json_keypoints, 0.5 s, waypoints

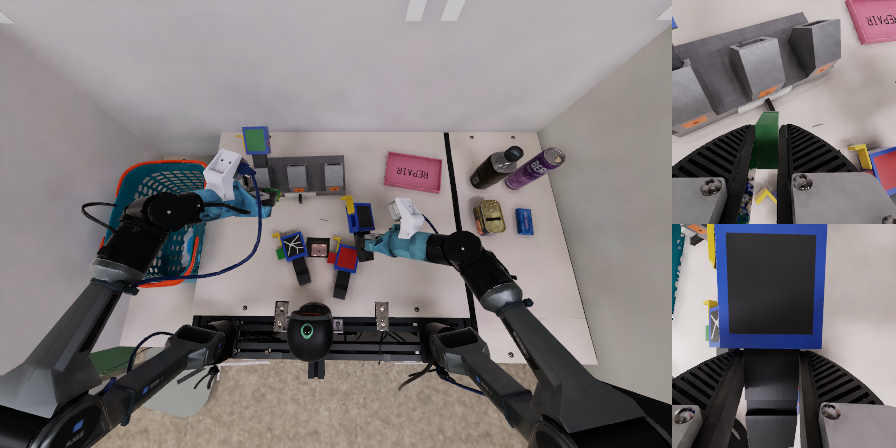R 244 -95 111, 26 65 -71, 22 -76 -61, 36. L 336 144 173, 47 -43 -77, -42 -88 23, 14. Camera 111 -27 698, 28 1 -96, 1 -100 -1
{"right": {"points": [212.1, -173.3, 196.9, 237.6, -73.9, 128.6, 249.8, -116.3, 94.4]}, "left": {"points": [279.5, 195.3, 265.3, 328.8, 129.3, 176.5, 343.1, 158.9, 168.8]}}

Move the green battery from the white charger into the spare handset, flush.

{"right": {"points": [211.4, -167.1, 196.4, 237.9, -77.5, 120.4, 242.3, -92.0, 107.4]}, "left": {"points": [252.4, 150.9, 264.7, 306.9, 78.6, 185.3, 312.2, 95.5, 176.1]}}
